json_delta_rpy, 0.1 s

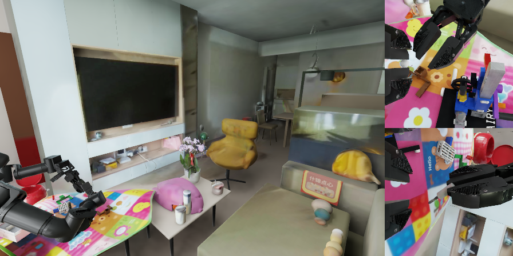R 510 -45 182, 40 80 -44, 92 -33 22, 28. L 509 15 239, 14 -60 -79, -23 75 -62, 13. Camera -243 -1218 1021, 89 39 -24, 41 -91 0

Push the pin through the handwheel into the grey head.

{"right": {"position": {"x": -0.2, "y": 0.8, "z": 0.4}, "rotation": {"roll": 0.2, "pitch": 0.0, "yaw": -0.3}, "grip": 0.33}, "left": {"position": {"x": 1.6, "y": 0.4, "z": -1.9}, "rotation": {"roll": 0.5, "pitch": 2.8, "yaw": 3.2}, "grip": 0.00}}
